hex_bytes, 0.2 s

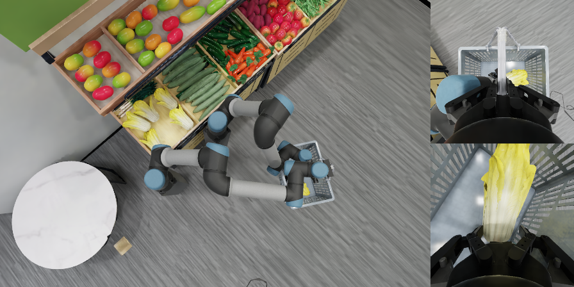R 514 1585 104, -3 94 -33, -74 -25 -63, 85. L 555 1332 108, 26 97 5, 20 0 -98, 17. Camera 1839, 0 98 20, 100 0 0

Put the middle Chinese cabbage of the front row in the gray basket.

7F77DF72D7F3872890010800800800800800800FF1
